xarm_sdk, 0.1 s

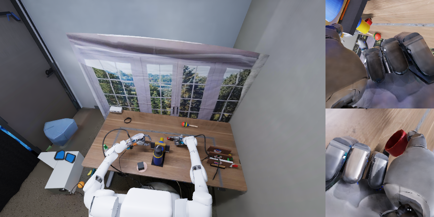R 663 -103 55, 2 96 -28, -33 27 90, 40, tips -48 -144 227, -46 -199 228, -17 -148 123, 4 -150 118, 19 -160 112. L 553 86 148, -11 -76 -64, 99 -14 -1, 34, tips -70 138 224, -70 182 225, -34 144 124, -13 145 122, 3 152 113. Camera -98 -29 1280, 69 1 -72, 5 -100 4
right.set_servo_cartesian([663.2, -103.4, 54.6, 107.2, 18.7, -175.6])
right.set_gripper_position(359)
right.move_thumb(-48.2, -144.3, 227.3)
right.move_index(-45.8, -198.5, 228.1)
right.move_middle(-16.6, -148.5, 122.7)
right.move_ring(3.7, -149.9, 117.7)
right.move_little(19.0, -160.1, 112.0)
left.set_servo_cartesian([553.1, 85.6, 148.0, -179.5, 49.9, 82.5])
left.set_gripper_position(311)
left.move_thumb(-69.8, 137.7, 224.3)
left.move_index(-69.7, 182.3, 224.5)
left.move_middle(-34.3, 143.8, 124.3)
left.move_ring(-12.8, 145.4, 122.2)
left.move_little(3.4, 152.3, 113.3)

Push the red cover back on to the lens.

right.set_servo_cartesian([661.4, -59.4, 83.5, 104.2, 11.2, -183.5])
right.set_gripper_position(0)
right.move_index(-46.0, -199.2, 228.2)
right.move_little(18.9, -160.2, 111.9)
left.set_servo_cartesian([553.0, 85.6, 147.8, -179.4, 50.0, 82.5])
left.set_gripper_position(329)
left.move_thumb(-69.8, 138.1, 224.2)
left.move_index(-69.6, 182.0, 224.5)
